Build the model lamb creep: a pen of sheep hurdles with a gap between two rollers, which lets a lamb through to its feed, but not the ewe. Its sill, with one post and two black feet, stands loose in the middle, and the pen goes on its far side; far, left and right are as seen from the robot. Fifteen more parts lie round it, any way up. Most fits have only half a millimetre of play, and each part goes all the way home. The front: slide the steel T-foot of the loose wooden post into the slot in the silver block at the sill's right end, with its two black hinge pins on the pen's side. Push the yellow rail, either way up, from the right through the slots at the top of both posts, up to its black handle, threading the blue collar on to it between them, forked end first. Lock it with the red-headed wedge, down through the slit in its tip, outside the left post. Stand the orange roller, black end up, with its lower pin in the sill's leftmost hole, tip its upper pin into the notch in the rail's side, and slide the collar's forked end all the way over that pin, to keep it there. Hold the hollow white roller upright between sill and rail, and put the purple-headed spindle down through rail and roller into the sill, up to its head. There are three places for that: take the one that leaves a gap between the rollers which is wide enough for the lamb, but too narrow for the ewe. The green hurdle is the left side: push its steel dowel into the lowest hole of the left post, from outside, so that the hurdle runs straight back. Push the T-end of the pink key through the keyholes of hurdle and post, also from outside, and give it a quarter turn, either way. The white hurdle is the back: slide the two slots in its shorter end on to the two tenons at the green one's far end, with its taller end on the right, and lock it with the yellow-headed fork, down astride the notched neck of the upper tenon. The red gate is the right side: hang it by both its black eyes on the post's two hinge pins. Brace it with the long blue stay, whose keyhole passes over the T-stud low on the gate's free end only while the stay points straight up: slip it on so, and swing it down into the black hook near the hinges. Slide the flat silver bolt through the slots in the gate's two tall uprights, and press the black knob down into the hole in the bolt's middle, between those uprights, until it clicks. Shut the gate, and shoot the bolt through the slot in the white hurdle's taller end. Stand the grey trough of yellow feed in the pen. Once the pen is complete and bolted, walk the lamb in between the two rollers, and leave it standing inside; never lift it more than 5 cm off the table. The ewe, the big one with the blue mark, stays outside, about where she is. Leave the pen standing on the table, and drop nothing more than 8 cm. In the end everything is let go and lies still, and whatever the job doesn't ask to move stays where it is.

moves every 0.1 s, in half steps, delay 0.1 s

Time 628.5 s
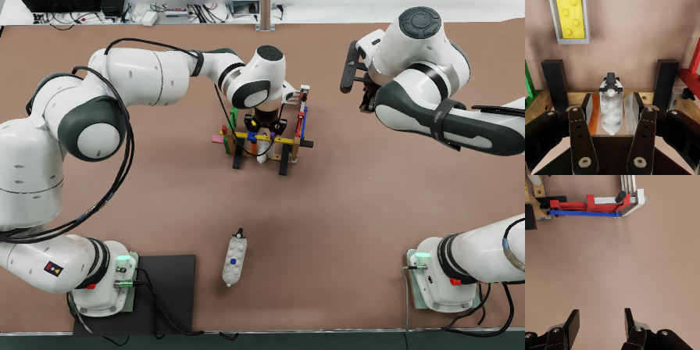C570 R572691378505598520531479593052e630590268 L498747374496598483599501485050e410627326

R642470525490588522500
R640472525490588520500
R638470529490588520500
R638468531488590518500
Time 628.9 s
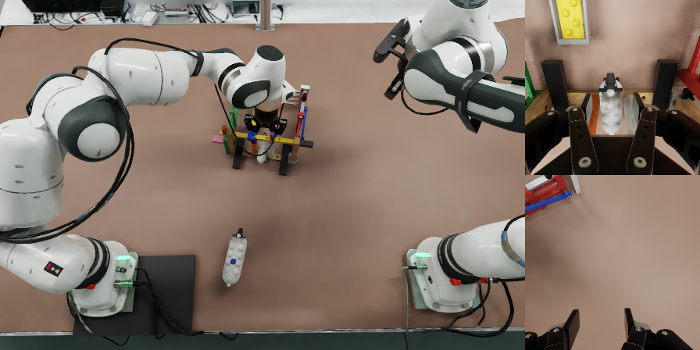C570 R594690384504599513569488571052e632590268 L498747374496598483599501485050e410627326

R640468537488588518500
R640472543488586516500
R632480547488580514500
R624488547488572512500
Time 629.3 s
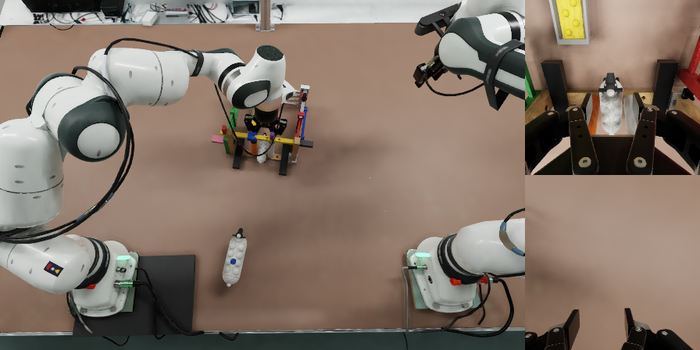C570 R616687390503600507594495535052e633590270 L498747374496598483599501485050e410627326

R594492539490556510500
R570494531492542510500
R534492518496526508500
R512488508498514508500
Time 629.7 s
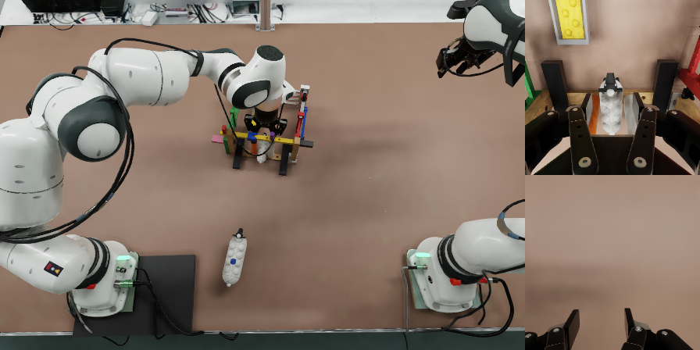C570 R632688396502600501600498508052e633590278 L498747374496598483599501485050e410627326

R500484500500508506500
R496482496500506506500
R496482494500504506500
R496482494500504506500
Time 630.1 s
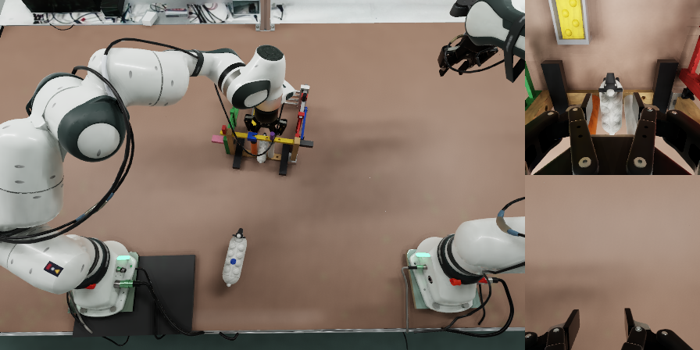C570 R633688397502600500600498505052e634590280 L498747374496598483599501484050e410627326

R498484494500504506500
R502488494
R502492494
R502494494
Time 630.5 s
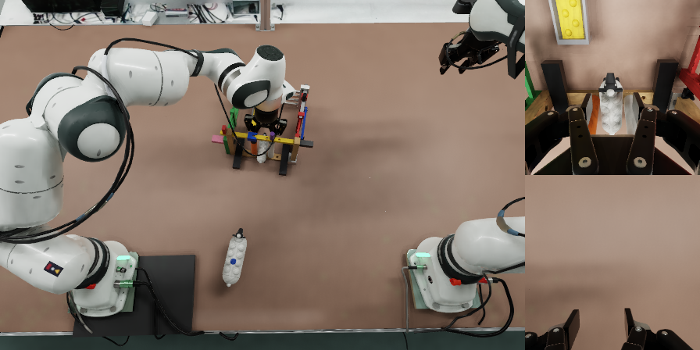C570 R633686397499600500600501502052e634590280 L498747374496598483599501484050e410627326

R498496494
R498498496
R498502496
R498504496
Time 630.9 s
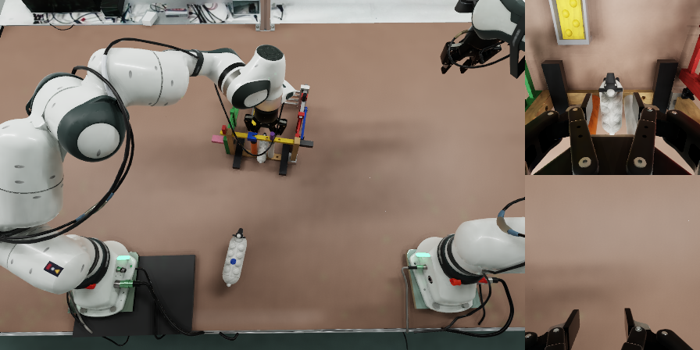C570 R633685397499600500600501502052e634590279 L498746374496598483599501485050e410627326

R498504496
R498504496
R498504496
hold
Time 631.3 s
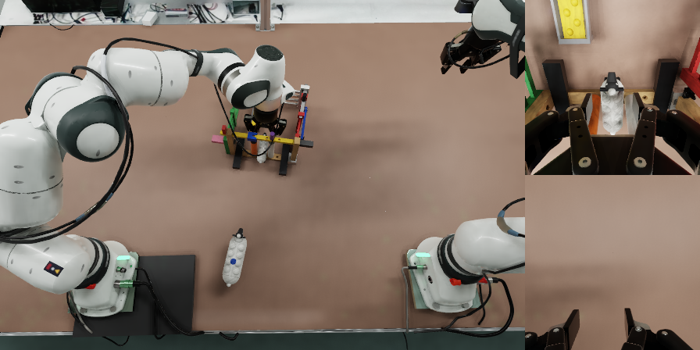C570 R633686396499600500600501502052e634590279 L497746374496598483599501484050e410627326

hold
hold
hold
hold
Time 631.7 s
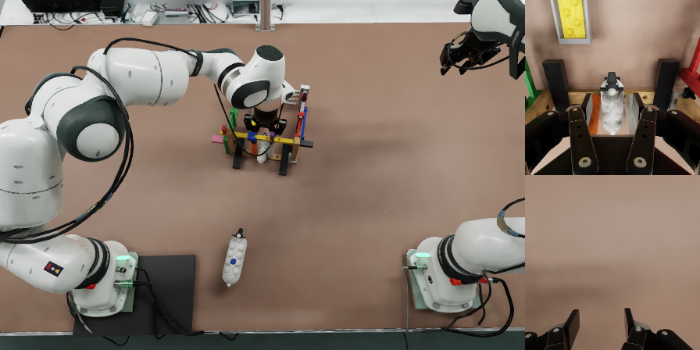C570 R632686396499600500600501502052e634590279 L497746374496598483599501484050e410627326

hold
R502502504
R502502504
R500502504
R500502504
R500502504
L500510496
L500522494
L500532492
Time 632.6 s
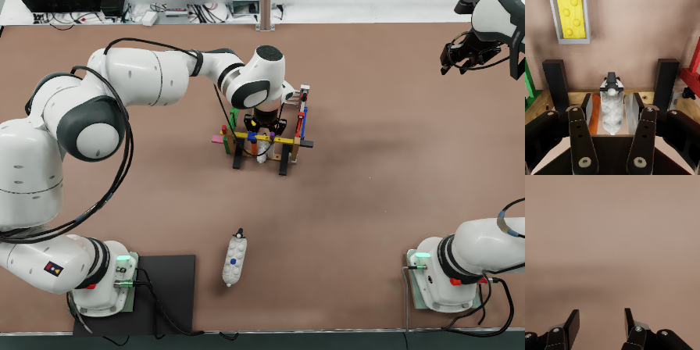C570 R633686396499600500600501503052e634590279 L497747374496598483599501484050e410627326

L500538494
L500538496
L502538500
L502532504
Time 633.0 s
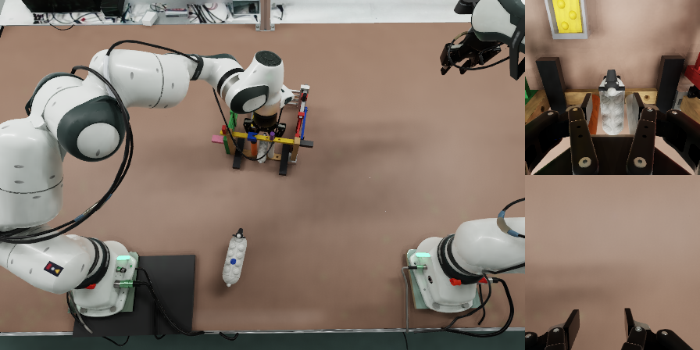C570 R633686396499600500600501503052e634590279 L497750372497598482599501484050e410627326

L502528506
L504522508
L504518508
L504518508
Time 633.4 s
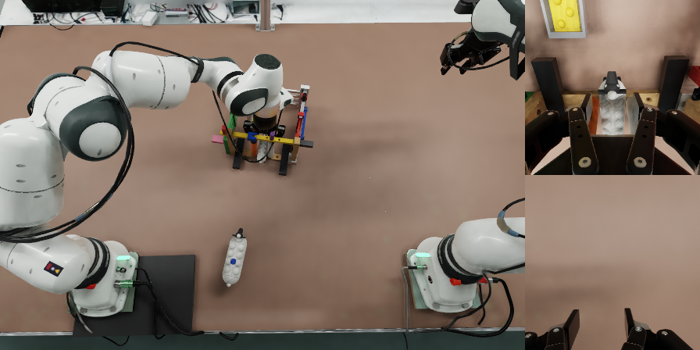C570 R633686396499600500600501503052e634590279 L497752371497598482599500484050e410628327

L504518508
L504518508
L504520508
L504518508
L504514508
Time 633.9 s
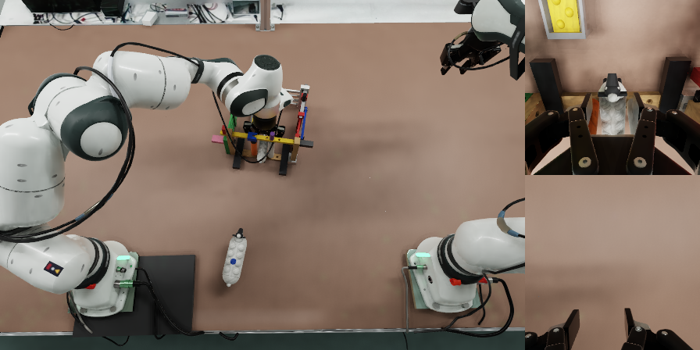C570 R633686396499600500600501503052e634590279 L497753371497598482599500485050e410628327

L504508508
L506506508
L506504508
L506504508
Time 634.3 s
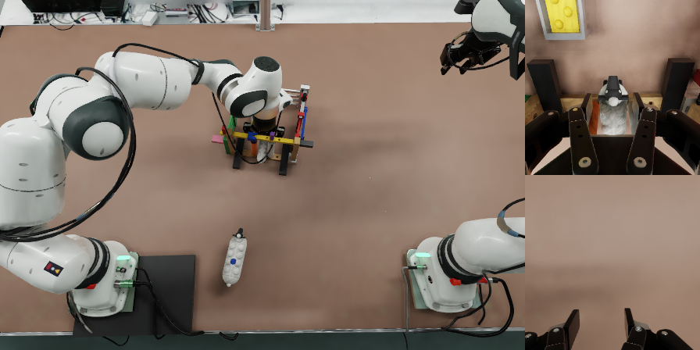C570 R633686396499600500600501503052e634590279 L497755371497598481599500485050e411629327

L506504508
L506504508
L506502508
L504502508
L504502506
L500500504
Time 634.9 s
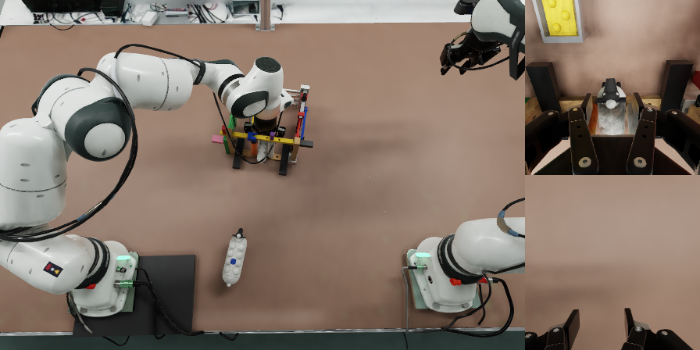C570 R633686396499600500600501503052e634590279 L497755372497598483599500484050e411629327

hold
hold
hold
hold
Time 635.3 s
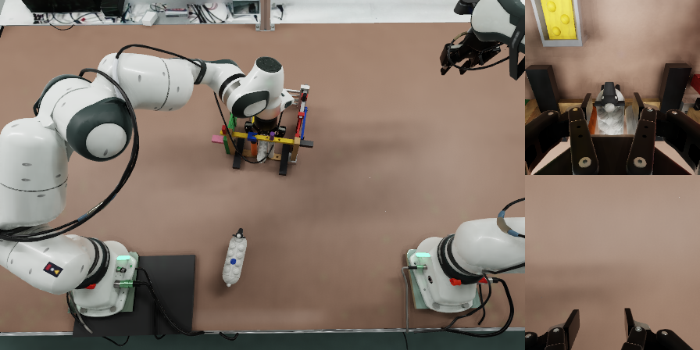C570 R633686396499600500600501503052e634590279 L498755372497598483599501484050e412630327

hold
hold
hold
hold
hold
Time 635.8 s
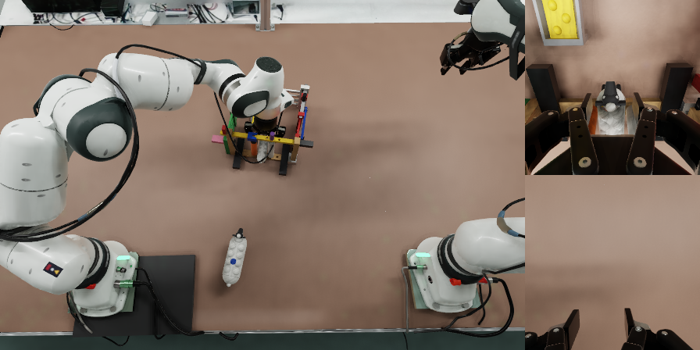C570 R633686396499600500600501503052e634590279 L497755372496598483599501485050e412630327

hold
L500498500500500500460
L500498500500500500460
L500498500500500500460
L500498500500500500468
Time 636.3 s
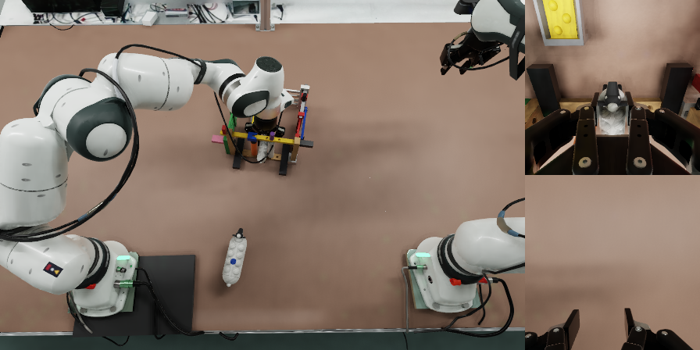C570 R633686396499600500600501503052e634590279 L497755372496598483599501485032e412630327

L500498500500500500468
L500498500500500500468
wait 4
L500488498
L500478498
L500468498
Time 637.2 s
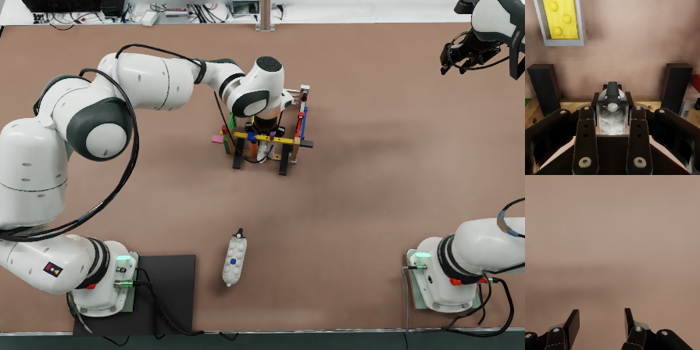C570 R633686396499600501600501503052e634590279 L497755373496598483599501485032e412630327

L500462498
L498468496
L498480496
L498490494
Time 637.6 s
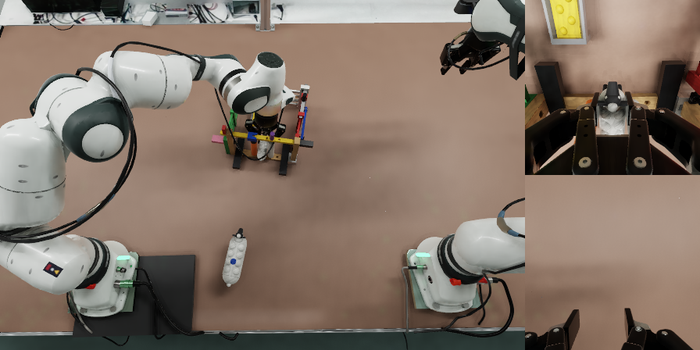C570 R633686396499600501600501503052e634590279 L497751373496599484599502484032e411628326

L498496492
L498498492
L498498492
L498498492
L498498492
L498500492
L498500494
L498498494
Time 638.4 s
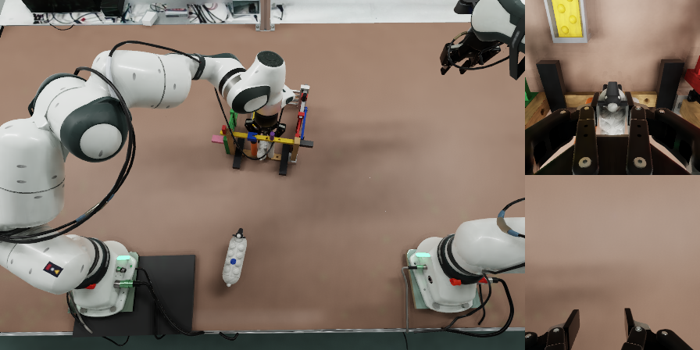C570 R633686396499600500600501503052e634590279 L497750373496599483599502484032e411628326

L500498496
hold
hold
hold
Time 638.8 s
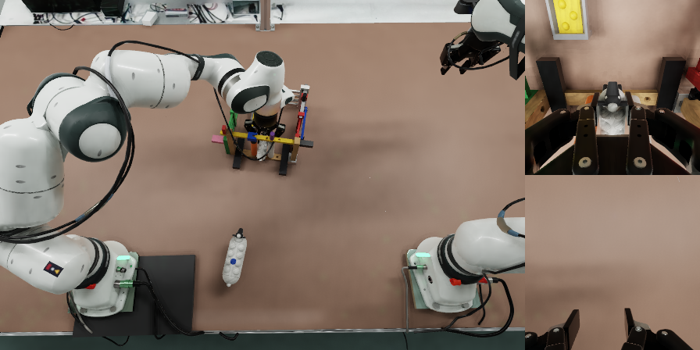C570 R633686396499600500600501503052e634590279 L497750372496598482599502485032e410627326

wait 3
L502500506
L502500510
L502498514
L504496516
L506496522
L508498528
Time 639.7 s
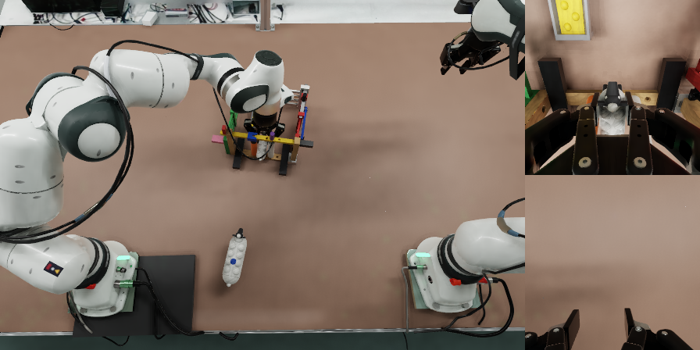C570 R633686396499600500600501503052e634590279 L497749373496598483599501485032e410627326

L510498534
L510502536
L510506538
L510510538
